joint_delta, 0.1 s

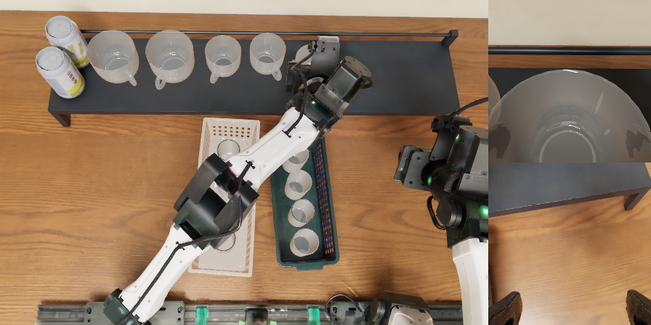R joints -7 60 55 -44 0 0, 294 -295 218, 62 -10 -78, -15 -99 0, 70. L joints -45 142 122 -18 -38 -25, 534 -117 138, 87 3 -50, 2 -100 -3, 78. Camera 45 52 928, 31 -2 -95, 0 -100 3

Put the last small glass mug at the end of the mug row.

R500500500500500500499 L499509522507486501484
